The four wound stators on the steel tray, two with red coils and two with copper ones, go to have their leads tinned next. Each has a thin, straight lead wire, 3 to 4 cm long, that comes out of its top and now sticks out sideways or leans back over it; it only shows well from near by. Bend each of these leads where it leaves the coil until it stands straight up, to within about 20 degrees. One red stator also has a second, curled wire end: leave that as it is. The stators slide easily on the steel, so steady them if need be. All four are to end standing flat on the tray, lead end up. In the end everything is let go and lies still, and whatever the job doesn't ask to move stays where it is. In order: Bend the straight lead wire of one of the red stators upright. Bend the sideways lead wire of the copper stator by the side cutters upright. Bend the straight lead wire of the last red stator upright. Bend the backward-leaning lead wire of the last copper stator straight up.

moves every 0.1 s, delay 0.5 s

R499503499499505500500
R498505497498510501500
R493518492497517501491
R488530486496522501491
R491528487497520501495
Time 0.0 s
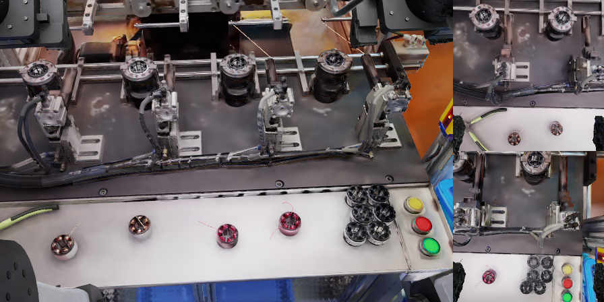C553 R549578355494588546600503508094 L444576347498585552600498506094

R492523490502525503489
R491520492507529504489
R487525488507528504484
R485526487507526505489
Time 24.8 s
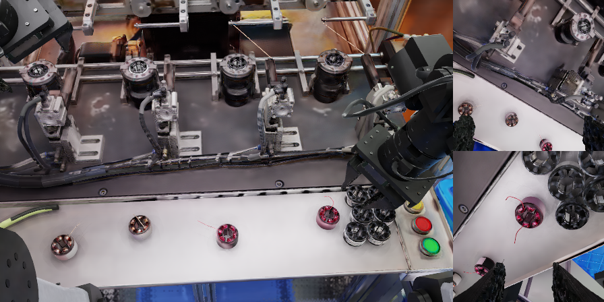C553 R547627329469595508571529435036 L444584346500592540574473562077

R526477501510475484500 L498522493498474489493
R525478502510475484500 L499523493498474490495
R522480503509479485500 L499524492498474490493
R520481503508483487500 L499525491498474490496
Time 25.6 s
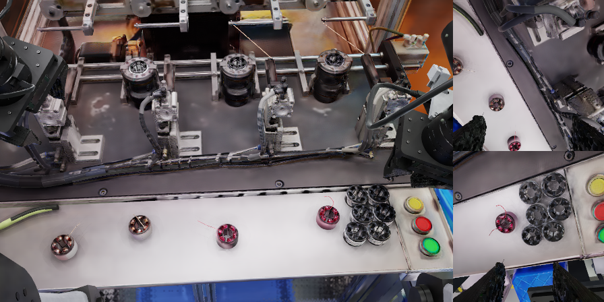C553 R559615330483596520596521480036 L444600339501595530530471591061

R506491503502500496500 L499527491497473492495
R506491503502500496500 L498527491497473492500
R506491504502500496500 L498528491496473492500
R505493503502500497500 L498528490496473493500
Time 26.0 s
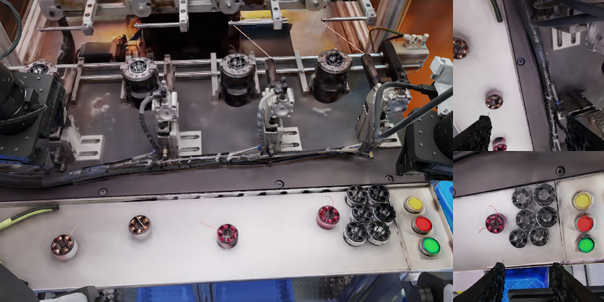C553 R561613330486596523598517489036 L443609335501597526505474597053

R503497502 L499527490496473493500
L499527490496473493500
L499526491496473494500
L499526491495473494500
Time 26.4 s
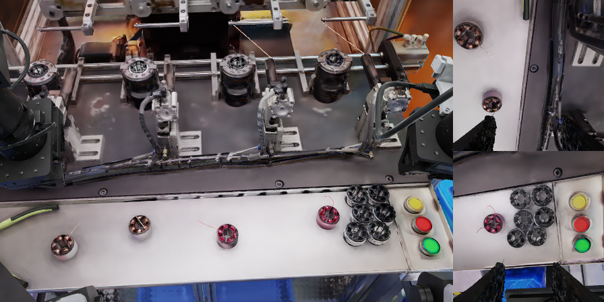C553 R562611330487596524598515490036 L442618332503598521479480596049

L499525491495472494500
L499525491494472495500
L499525490493474495500
L500524490492476495500
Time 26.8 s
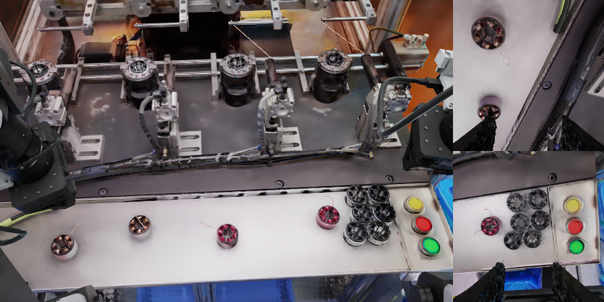C553 R563610330489596525599514490036 L442626329504598517457486589049

L499524495495483496500
L497523499498489498500
L498518499499494499500
L499516496498496499500
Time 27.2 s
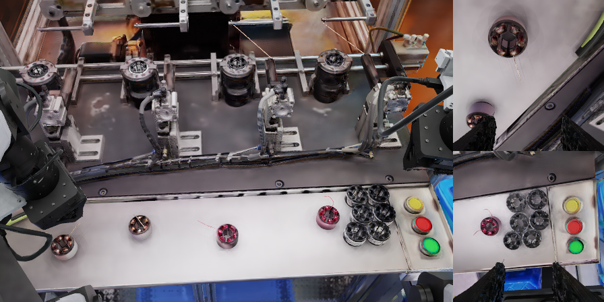C553 R563610330489596525599514490036 L442633327505599514436492576049

L501515493496497499500
L502516490495498498500
L503516489494498498500
L503515488495499498500
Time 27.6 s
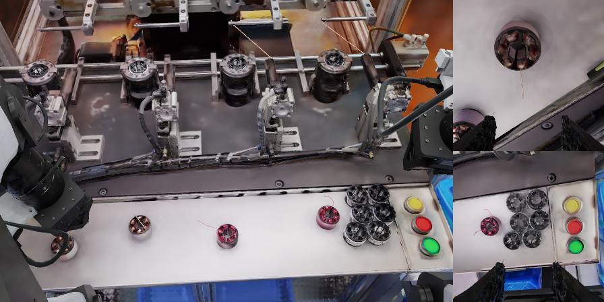C553 R563610330489596525599514490036 L441640327505599513424495565049

L503514488495499498500
L503514488495499498500
L502512489495499498500
L502510490495499499500
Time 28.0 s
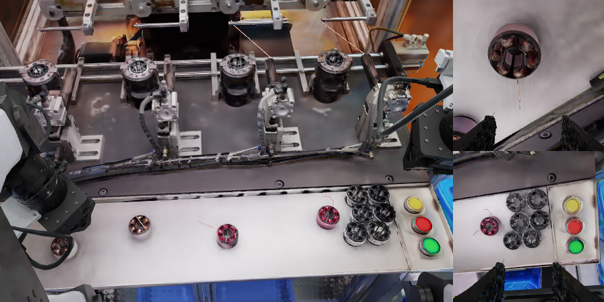C553 R563610330489596525599514490037 L441643328506599513424496564049

L502507490495499499500
L502507490496499499500
L502507490495499499500
L503507490495499499500
